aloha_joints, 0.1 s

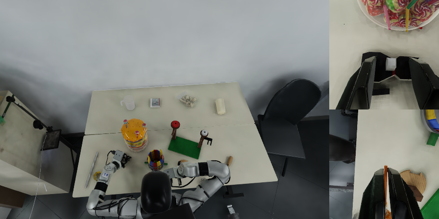R joints -102 -77 70 -54 74 66 27, 165 -90 101, 4 25 -97, 98 15 8, 3. L joints -17 69 -16 -2 -55 24 -19, 323 213 20, 70 -41 -58, -49 -87 2, 36. Camera -106 -13 1159, 57 -3 -82, -5 -100 0
[-0.303, 1.201, -0.271, -0.043, -0.955, 0.421, -0.323, 0.44, -1.779, -1.345, 1.224, -0.938, 1.298, 1.160, 0.468, 0.03]

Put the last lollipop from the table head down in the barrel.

[-0.303, 1.201, -0.271, -0.043, -0.955, 0.421, -0.323, 0.43, -1.913, -1.506, 1.056, -0.884, 1.470, 1.076, 0.591, 0.00]
